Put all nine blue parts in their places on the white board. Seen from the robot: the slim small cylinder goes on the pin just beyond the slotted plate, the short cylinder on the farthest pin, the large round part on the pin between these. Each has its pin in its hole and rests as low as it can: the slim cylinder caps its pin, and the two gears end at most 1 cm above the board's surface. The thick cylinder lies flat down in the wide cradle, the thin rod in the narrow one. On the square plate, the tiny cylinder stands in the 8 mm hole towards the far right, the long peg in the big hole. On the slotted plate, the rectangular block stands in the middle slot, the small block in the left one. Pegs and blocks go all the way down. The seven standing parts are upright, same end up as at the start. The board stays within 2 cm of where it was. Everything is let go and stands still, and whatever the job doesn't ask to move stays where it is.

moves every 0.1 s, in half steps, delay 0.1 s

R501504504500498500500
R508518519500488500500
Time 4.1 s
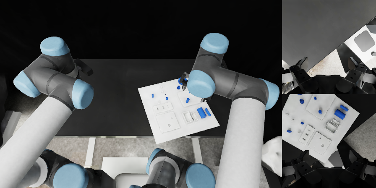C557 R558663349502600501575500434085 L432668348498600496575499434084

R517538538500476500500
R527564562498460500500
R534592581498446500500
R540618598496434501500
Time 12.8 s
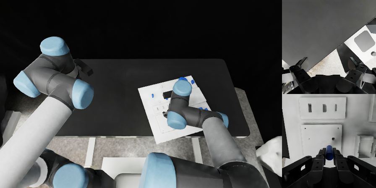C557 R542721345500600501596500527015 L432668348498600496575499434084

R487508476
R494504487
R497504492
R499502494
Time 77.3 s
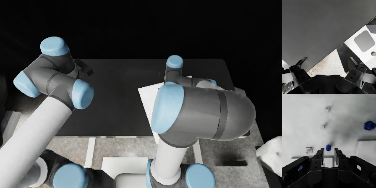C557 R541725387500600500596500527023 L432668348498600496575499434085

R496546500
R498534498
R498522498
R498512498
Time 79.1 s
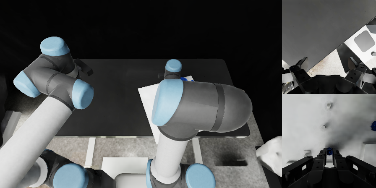C557 R541731387500600500596500527012 L432668348498600496575499434085

R500500502500500500488
R500500500
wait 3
R500488500
R500476500
R500466500
R502468502
R502476502
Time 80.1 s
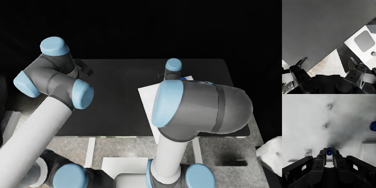C557 R541729387500600499596500527012 L432668348498600496575499434085

R502484502
R502490502
R500492502
R500494502
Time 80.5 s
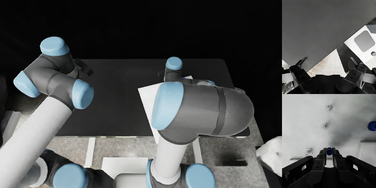C557 R541727387500600499596500528012 L432668348498600496575499434085

R500494502
R500496502
hold
hold
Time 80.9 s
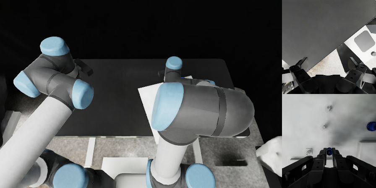C557 R541727387500600500596500528012 L432668348498600496575499434085

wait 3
R475492487
R428472463
R405464450
R415468453
R438478464
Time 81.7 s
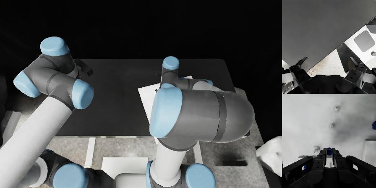C557 R535724385500600500596500527012 L432668348498600496575499434085

R464490478
R482496486
R491500491
R497502494
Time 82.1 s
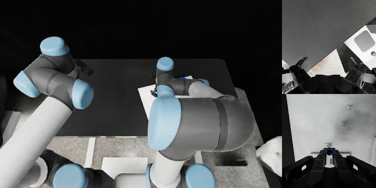C557 R529722382500600500596500527012 L432668348498600496575499434085

R499502496
hold
hold
hold
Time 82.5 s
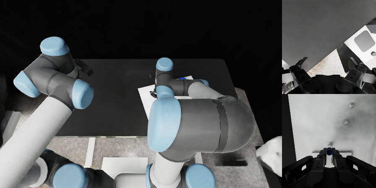C557 R529722381500600500596500527012 L432668348498600496575499434085

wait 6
R502506502
R500510502
R500514502
R498516500
R498516498
R498516498
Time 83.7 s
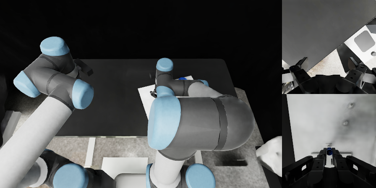C557 R529723381500600500596500527012 L432668348498600496575499434085

R499514496
R499514496
R499512496
R498512498
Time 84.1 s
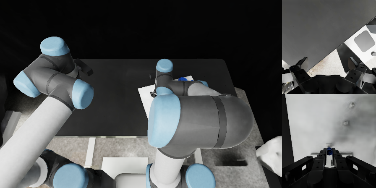C557 R529724381500600500596500527012 L432668348498600496575499434085

R498512498
R498512498
R498510498
R499510496
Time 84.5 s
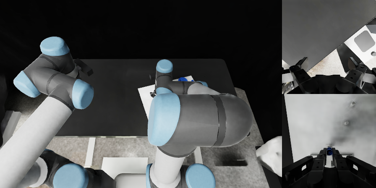C557 R529725381500600500596500527012 L432668348498600496575499434085

R499508496
R499508496
R498508498
R498508498
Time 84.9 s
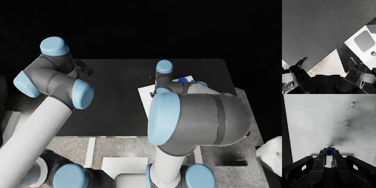C557 R529726381500600500596500527012 L432668348498600496575499434085

R498508498
R498508498
R499508496
R499508496
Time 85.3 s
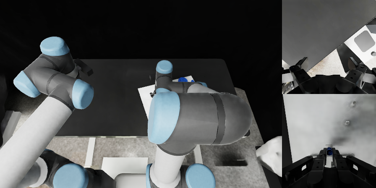C557 R529727381500600500596500527012 L432668348498600496575499434085

R499508496
R499508496
R498506498
R498506498
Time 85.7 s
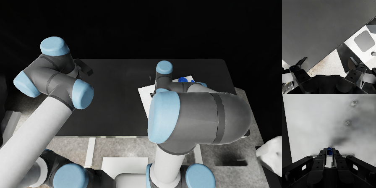C557 R529727381500600500596500527012 L432668348498600496575499434085

R498506498
R498506498
R498504498
R498504498
R498504498
R498504498
R498504498
R498504498
R498504498
R498504498
R498506498
R498506498
R498506498
R498506498
R499506496
R498506498
R498504498
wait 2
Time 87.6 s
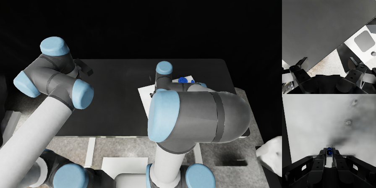C557 R529728381500600500596500527012 L432668348498600496575499434085

hold
hold
R500500500500500500514
R500500500500500500510
R500488500500500500510
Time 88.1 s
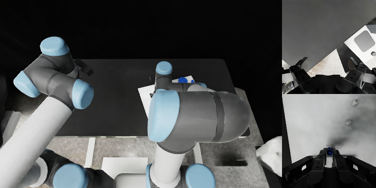C557 R528728381500600500596500527012 L432668348498600496575499434085

R500476500500500500510
R500472500
R500462502500500500522
R501456504502500500523
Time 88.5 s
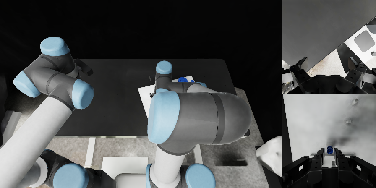C557 R528726381500600499596500527022 L432668348498600496575499434085

R501460504502500500523
R501468504502500500523
R501478504502500500509
R501484506
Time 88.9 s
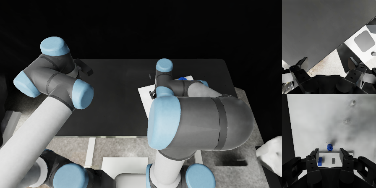C557 R528723380500600499596500527045 L432668348498600496575499434085

R501488506
R501490506
R501492506
R501494504
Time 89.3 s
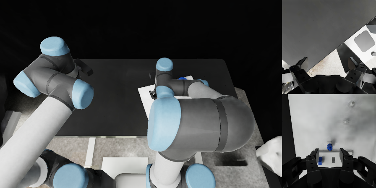C557 R528722381500600499596500528045 L432668348498600496575499434085

R502496502
hold
hold
hold
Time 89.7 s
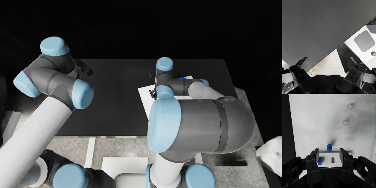C557 R529721381500600500596500528045 L432668348498600496575499434085

hold
R514502520
R554502573
R612506641
R677514699
R658516670
R695524683
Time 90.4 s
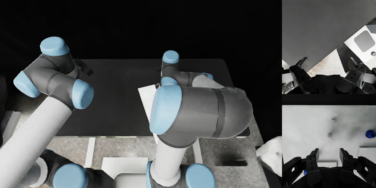C557 R539721395500600500596500527045 L432668348498600496575499434085

R703532668
R662528627
R639528600
R589522559
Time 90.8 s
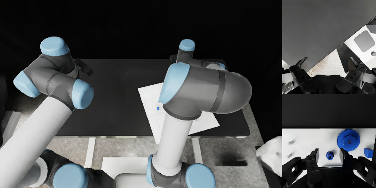C557 R564724417500600500596499527045 L432668348498600496575499434085

R554516535
R530512518
R513510508
R506508503
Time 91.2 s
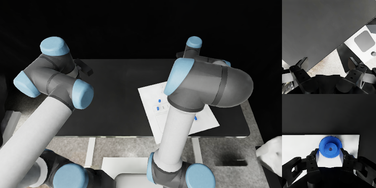C557 R570725421500600500596499527045 L432668348498600496575499434085

R502508500
R500506500
R500504500
R500502498
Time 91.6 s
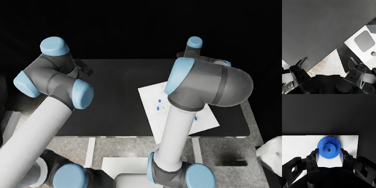C557 R571726421500600500596500527045 L432668348498600496575499434085

R498502498
R498500500
hold
R498508500
R498524500
R500532500
R498528500
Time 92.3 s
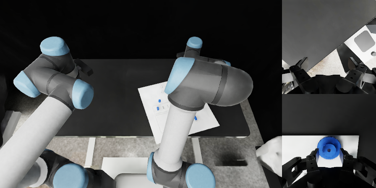C557 R571727421500600500596500527045 L432668348498600496575499434085

R498522500
R498512500
R498508500
R498504500
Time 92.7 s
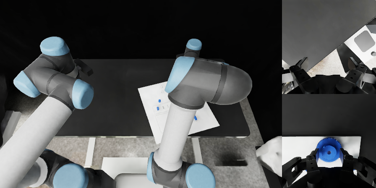C557 R571729421500600500596500527045 L432668348498600496575499434085

hold
hold
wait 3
R500500500500500500460
R500500500500500500460
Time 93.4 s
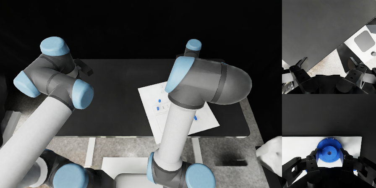C557 R570730421500600500596500527045 L432668348498600496575499434085

R500500500500500500460
hold
R500500500500500500469
R500500500500500500469
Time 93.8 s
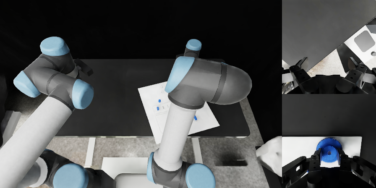C557 R570730421500600500596500527031 L432668348498600496575499434085

R500500500500500500469
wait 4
R500488500
R500476500
R500464500
R502452502
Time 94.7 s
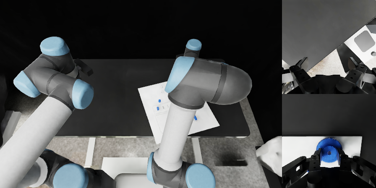C557 R570729421500600499596500527031 L432668348498600496575499434085

R502446502
R501448504
R501458504
R501470504
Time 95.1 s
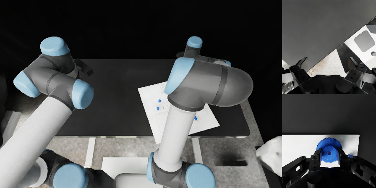C557 R570725421500600499596500527031 L432668348498600496575499434085

R501478504
R501484504
R501486504
R501486504
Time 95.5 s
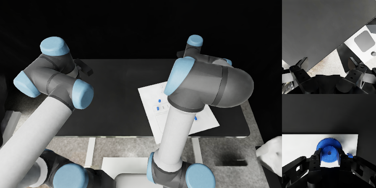C557 R570723421500600499596500527031 L432668348498600496575499434085

R501488504
R502492502
R502496502
hold
